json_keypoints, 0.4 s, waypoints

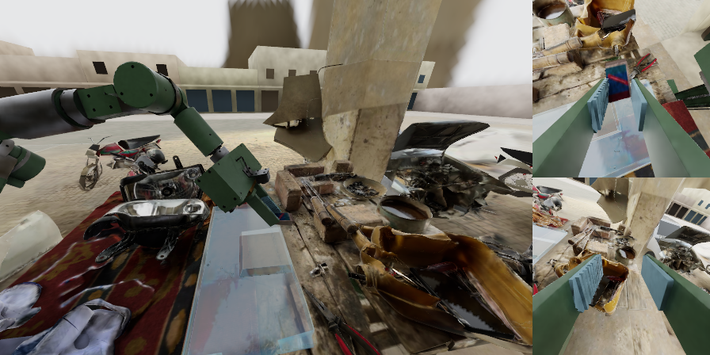R 261 -469 311, 93 3 -37, 13 -95 27, 45. L 427 -16 212, -11 -63 -76, -99 17 0, 26. Base. Camera 132 -3 430, 91 0 -42, 0 -100 0
{"right": {"points": [149.9, -472.0, 355.0, 256.9, -438.0, 301.9, 265.6, -499.6, 319.2]}, "left": {"points": [439.9, 59.7, 303.4, 404.0, -12.6, 211.6, 449.0, -20.3, 211.5]}, "base": [0.0, 0.0, 0.000]}

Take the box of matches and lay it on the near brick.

{"right": {"points": [149.9, -472.0, 355.0, 257.0, -438.3, 301.9, 265.6, -499.3, 319.1]}, "left": {"points": [439.7, 59.7, 303.4, 407.0, -13.1, 211.6, 446.0, -19.7, 211.5]}, "base": [19.9, 0.6, 0.000]}
